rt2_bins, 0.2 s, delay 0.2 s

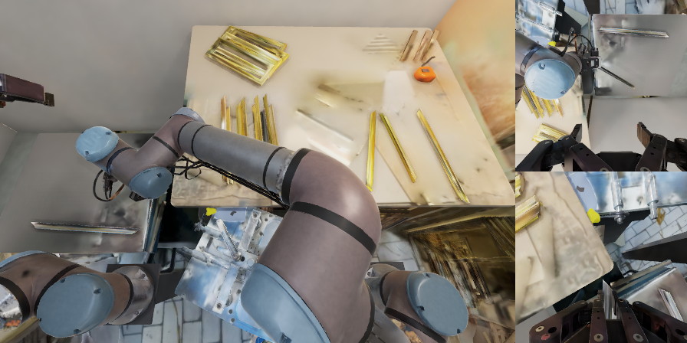R 312 336 57, 1 0 -100, -87 49 -1, 17. L 369 447 423, 46 0 -89, -1 100 0, 88. Camera 72 9 764, 40 -2 -92, -1 -100 1

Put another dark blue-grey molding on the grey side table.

0 113 144 116 128 127 147 254 128 128 128 128 128 128 0
